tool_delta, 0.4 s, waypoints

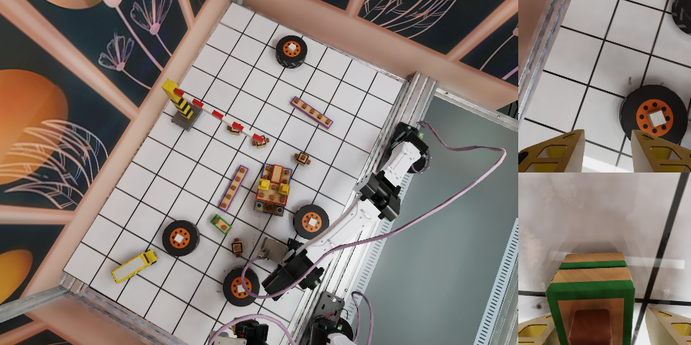R 100 909 -95, 2 100 2, 35 -2 93, 51. L -61 741 -260, -56 83 9, 17 0 99, 27. Camera 924, 0 98 18, 100 0 0

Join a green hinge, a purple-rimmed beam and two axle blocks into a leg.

R501496490504501500500 L500500500500500500501
